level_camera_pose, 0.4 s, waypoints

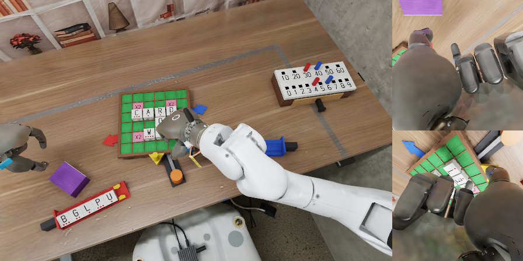R -67 670 278, 0 100 0, 39 0 -92, 33, tips -64 -142 231, -60 -183 231, -30 -138 133, -6 -138 135, 8 -150 123. L -386 632 238, 0 100 0, -33 0 94, 39, tips -67 141 221, -67 191 222, -35 150 122, -17 156 123, 5 158 114. Camera 783, 0 90 44, 100 0 0
R483668320500600500539500408033t500500500i500500500m500500500r500500500l500500500 L403658309500600500467500594039t500500500i500500500m500500500r500500500l500500500

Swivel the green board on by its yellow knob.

R476670318500600500541500409034 L403658309500600500467500594042t500501500i500499500
